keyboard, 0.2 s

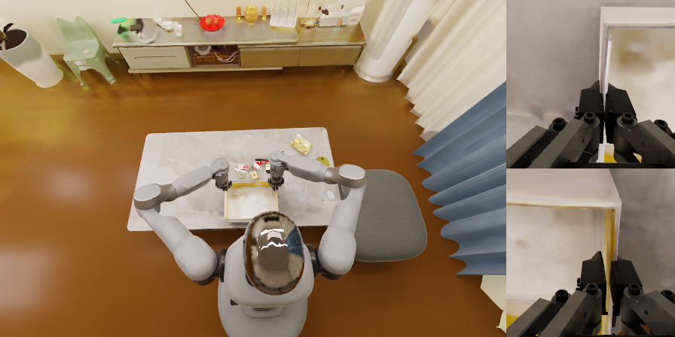R 116 1302 456, 1 98 -20, 100 -1 5, 7. L -180 1301 454, 0 100 -6, 100 1 4, 4. Camera 1398, -1 91 42, 100 1 0

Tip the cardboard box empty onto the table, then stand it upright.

R> a1 r1 x7 L> r1 w1 x4
